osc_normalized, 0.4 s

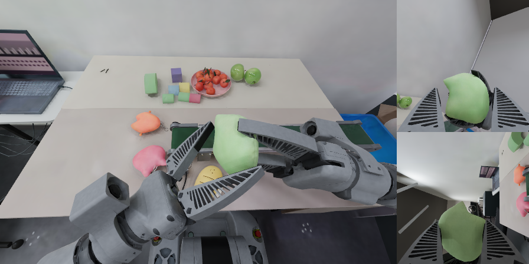R 426 11 276, 20 97 15, 8 14 -99, 96. L 421 20 277, 52 -78 35, -83 -38 40, 117. Camera 309 76 488, 55 -4 -84, -2 -100 3

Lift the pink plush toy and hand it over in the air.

[-0.016, -0.178, -0.104, -0.308, -0.203, 0.077, -0.48, -0.009, 0.229, -0.144, 0.310, -0.056, -0.187, -1.00]
